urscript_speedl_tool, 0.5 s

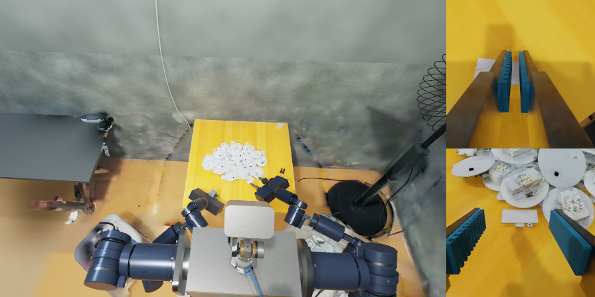R 177 1257 632, -52 58 63, 78 1 63, 52. L -33 1291 565, 37 76 54, 83 -1 -56, 7. Camera 1312, 0 83 56, 100 0 0

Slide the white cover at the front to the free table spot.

speedl(in_tool([-0.007, -0.002, 0.027, 0.01, -0.01, 0.00]), a=5) # right
rq_move(213) # right
speedl(in_tool([0.017, -0.004, -0.041, 0.00, 0.00, 0.00]), a=5) # left
rq_move(237) # left
